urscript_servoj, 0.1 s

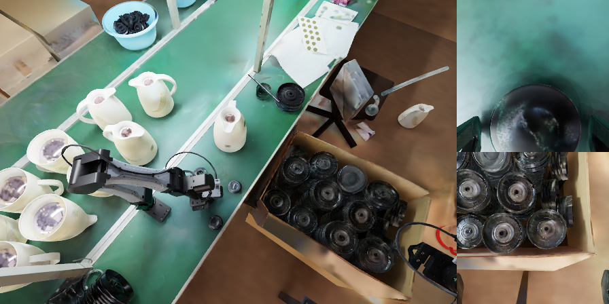R joints -13 76 98 -84 -5 -12, 270 -447 308, 47 -1 -88, 0 -100 2, 98. L joints -53 73 29 -26 0 -1, 148 203 18, 21 -28 -94, -79 -61 1, 78. Camera -5 2 959, 36 22 -90, 53 -85 0
servoj([-0.2308, 1.3264, 1.7146, -1.4743, -0.0940, -0.2143]) # right
rq_move(0) # right
servoj([-0.9185, 1.2800, 0.5116, -0.4489, 0.0062, -0.0120]) # left
rq_move(54) # left

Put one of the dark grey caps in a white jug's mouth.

servoj([-0.9179, 1.2845, 0.5254, -0.4607, 0.0065, -0.0020]) # left
rq_move(53) # left
